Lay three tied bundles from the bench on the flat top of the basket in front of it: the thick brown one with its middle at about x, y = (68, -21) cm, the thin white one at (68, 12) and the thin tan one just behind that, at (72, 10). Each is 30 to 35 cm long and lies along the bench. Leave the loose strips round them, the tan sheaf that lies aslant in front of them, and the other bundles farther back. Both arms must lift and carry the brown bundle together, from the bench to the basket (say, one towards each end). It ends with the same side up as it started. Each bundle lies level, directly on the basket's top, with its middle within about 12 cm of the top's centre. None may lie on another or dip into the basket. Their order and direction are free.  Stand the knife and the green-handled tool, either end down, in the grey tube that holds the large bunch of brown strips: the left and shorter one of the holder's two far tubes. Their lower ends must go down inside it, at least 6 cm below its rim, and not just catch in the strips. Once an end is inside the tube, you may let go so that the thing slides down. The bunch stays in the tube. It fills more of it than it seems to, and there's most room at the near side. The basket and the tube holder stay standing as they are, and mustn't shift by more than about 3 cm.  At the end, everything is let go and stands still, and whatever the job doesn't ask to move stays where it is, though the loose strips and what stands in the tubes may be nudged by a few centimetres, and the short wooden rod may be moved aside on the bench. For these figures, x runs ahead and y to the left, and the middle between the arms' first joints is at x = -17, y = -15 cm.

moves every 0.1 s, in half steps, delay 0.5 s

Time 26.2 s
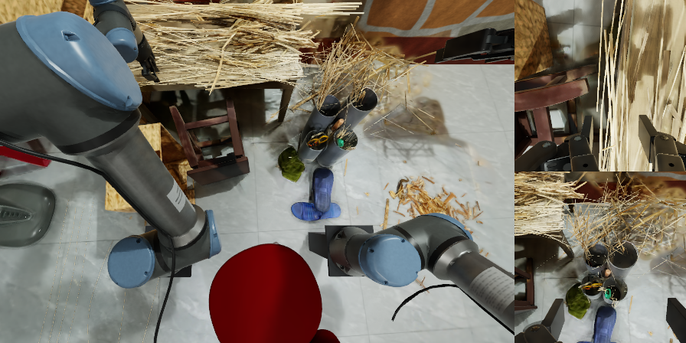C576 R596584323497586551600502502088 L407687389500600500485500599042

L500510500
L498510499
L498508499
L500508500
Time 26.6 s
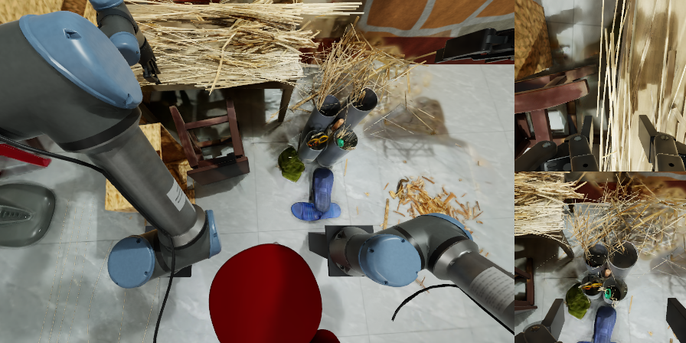C576 R596584323497586551600502502088 L407689389500600500485500599042

L499506502
L499506502
L499504502
L499504502
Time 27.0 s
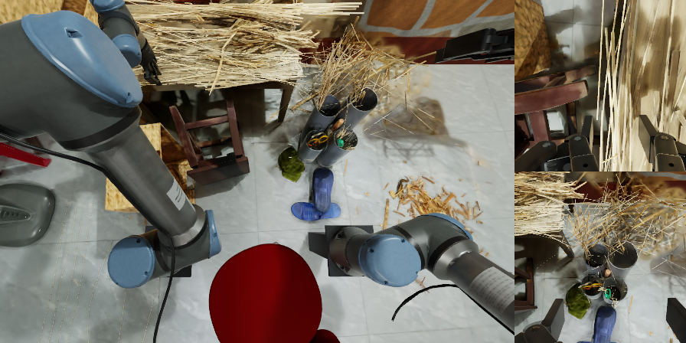C576 R596584323497586551600502502088 L407690389500600500485500599042

L500506500
L498506499
L498506499
L499506502
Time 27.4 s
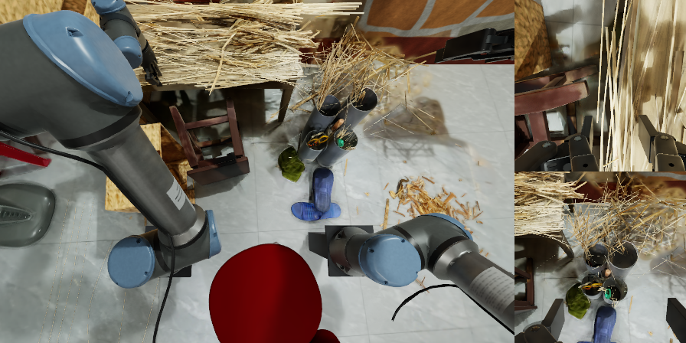C576 R596584323497586551600502502088 L407692389500600500485500599042

L499506502
L499506502
hold
hold
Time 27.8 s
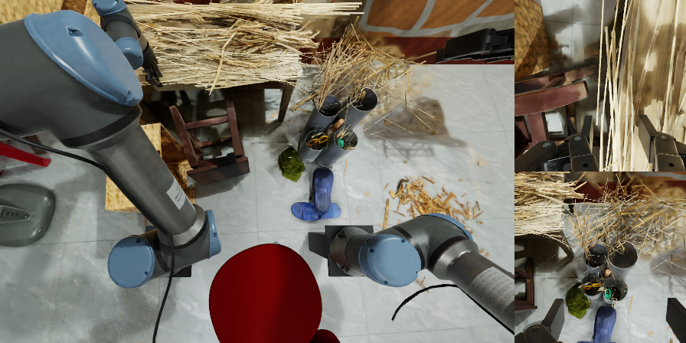C576 R596584323497586551600502502088 L407692389500600500485500599042

hold
hold
hold
L498500499500500500460
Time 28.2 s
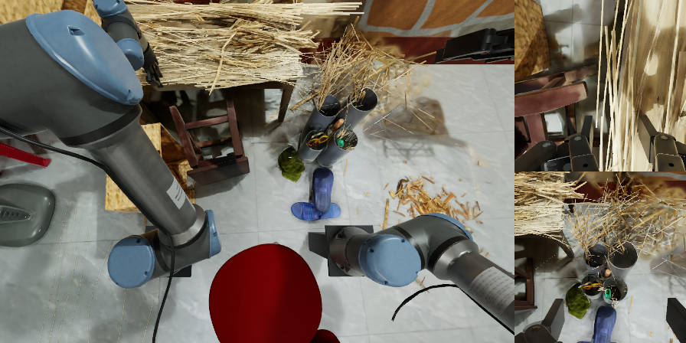C576 R596584323497586551600502502088 L407694389500600500485500599042

L498500499500500500460
L500500500500500500460
L501500498500500500470
L501500498500500500470
L501500498500500500470
hold
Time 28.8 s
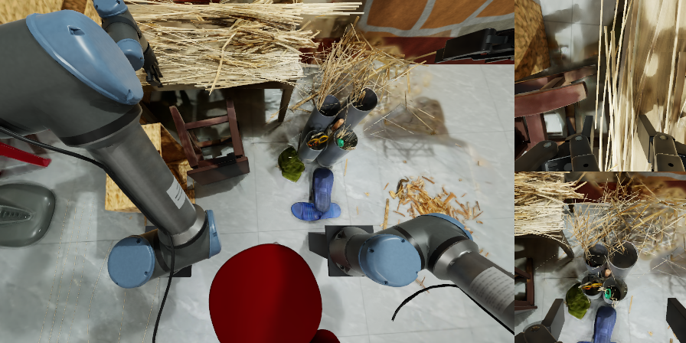C576 R596584323497586551600502502088 L407694389500600500485500599036

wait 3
L501486498
L501474498
L500464500
L499464504
L499464504
L498466503
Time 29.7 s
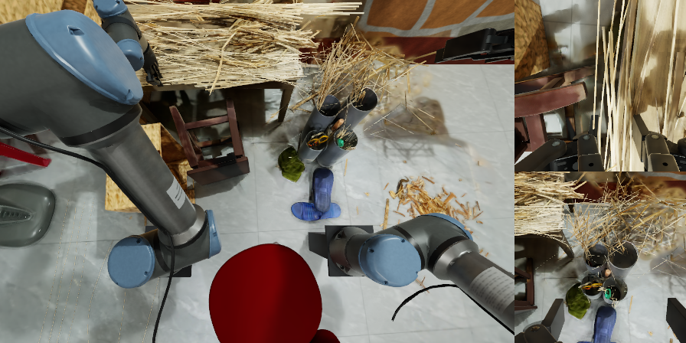C576 R596584323497586551600502502088 L407694389500600500485500599031

L499476502
L499488502
L500494503
L500496503
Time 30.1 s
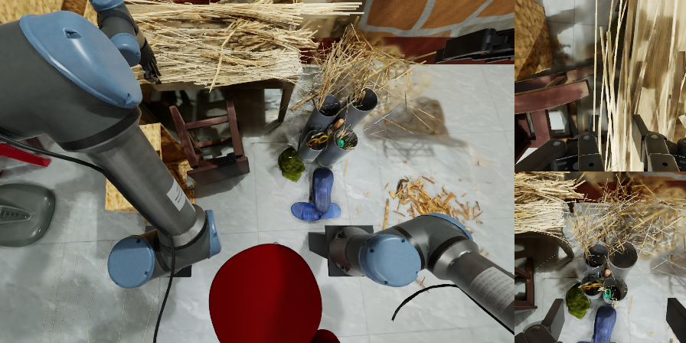C576 R596584323497586551600502502088 L407689389500600499485501599031

L500496503
hold
hold
hold
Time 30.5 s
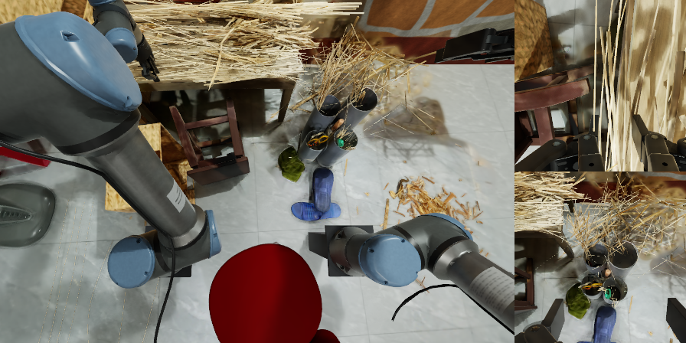C576 R596584323497586551600502502088 L407685389500600499485500599031

hold
L496500512500502500490
L494500523501506498490
L492502531500508497490
L495506521498506499490
L494506523498504499490
L494506523498506499490
L492504531498508499490
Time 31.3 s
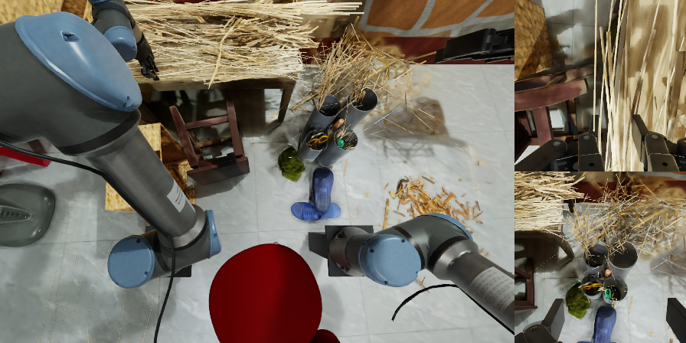C576 R596584323497586551600502502088 L406684391500600500486500599031

L494504523498506499490
L495504521500506500490
L497506522498506499490
L494506525498508499490
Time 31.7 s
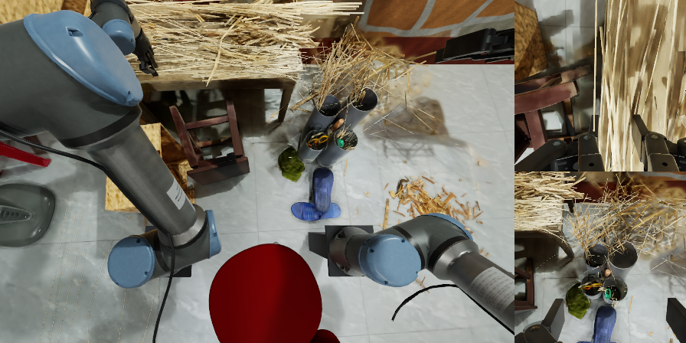C576 R596584323497586551600502502088 L405684395500600500490500599031

L495506524498506499490
L494510518
L497516515500504500490
L497518510
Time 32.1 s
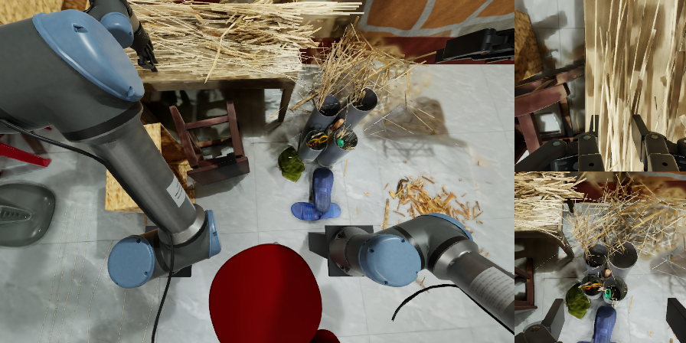C576 R596584323497586551600502502088 L404684401501600500495500600031

L499516512498504499490
L497514510
L499514509498504499490
L499512504
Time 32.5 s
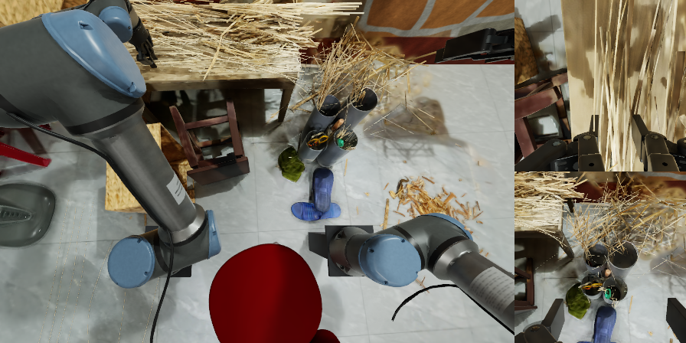C576 R596584323497586551600502502088 L403685404501600499497501600031

L500512503
L500514500
L500514500
L500514500
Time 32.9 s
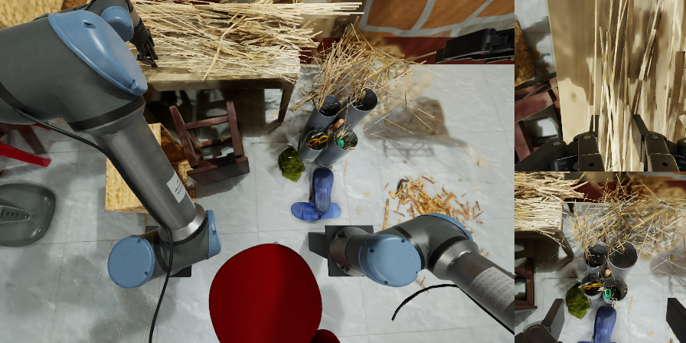C576 R596584323497586551600502502088 L402687406501600499499501600031

L501514498
L501514498
L501512498
L501512498
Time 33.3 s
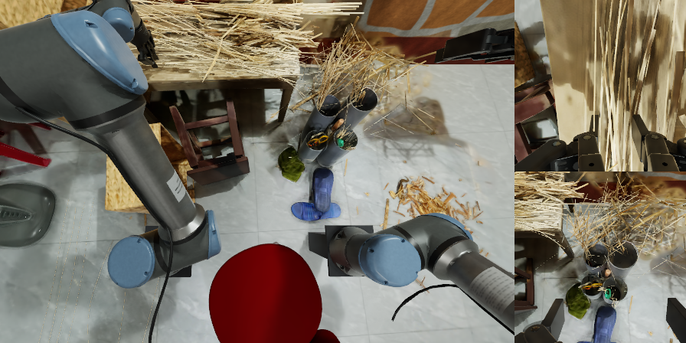C576 R596584323497586551600502502088 L402688407501600499500501600031

L501512498
L501512498
L501514498
L501512498
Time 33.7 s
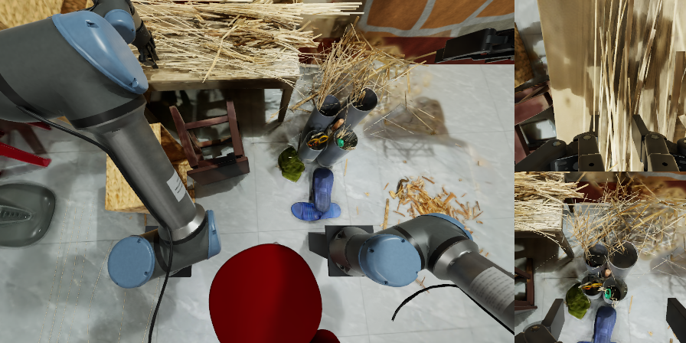C576 R596584323497586551600502502088 L402690407501600499500501600031

L501512498
L500512497
L500514497
L501512496
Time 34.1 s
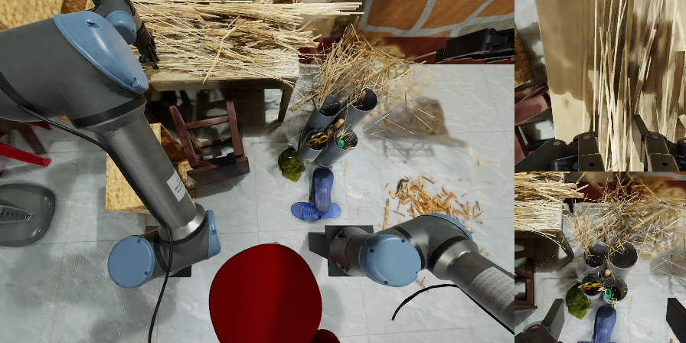C576 R596584323497586551600502502088 L402691407501600499500501600031

L501512498
L501508498
L501506498
L501504498
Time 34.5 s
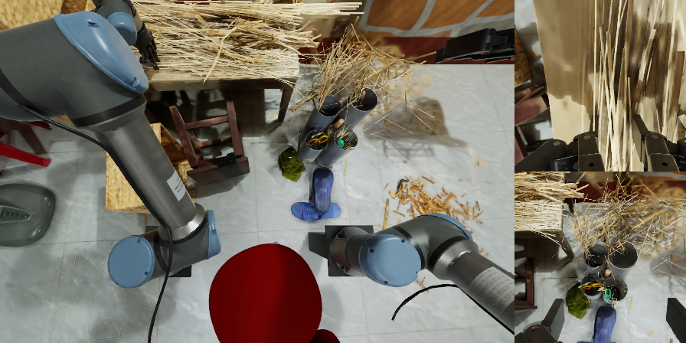C576 R596584323497586551600502502088 L402692407501600499500501600031

L501504498
hold
hold
hold
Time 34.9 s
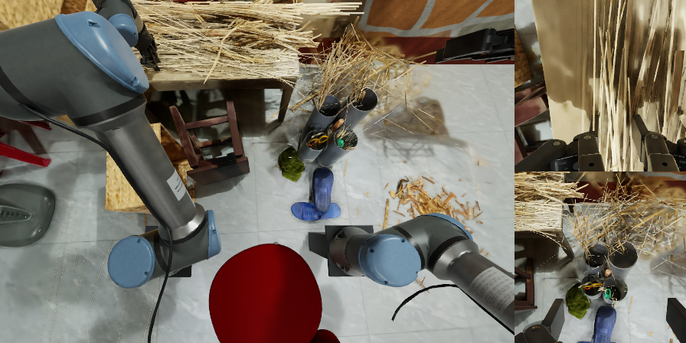C576 R596584323497586551600502502088 L402693407501600499500501600030

hold
hold
L500504500
L500506500500504500490
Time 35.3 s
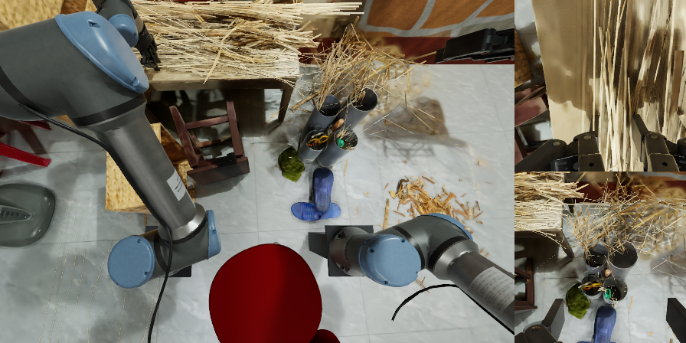C576 R596584323497586551600502502088 L402693407501600499500501600030

L500504500
hold
hold
hold
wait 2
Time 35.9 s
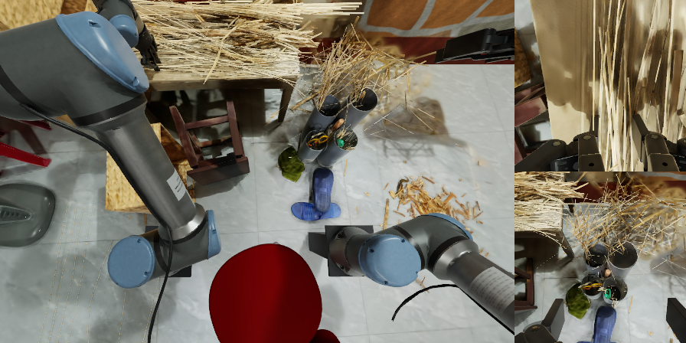C576 R596584323497586551600502502088 L402693407501600499501501600031

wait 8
L501502498500502500514
L501502498500502500511
L501502498500500500511
L500502497498500499505
L500488500
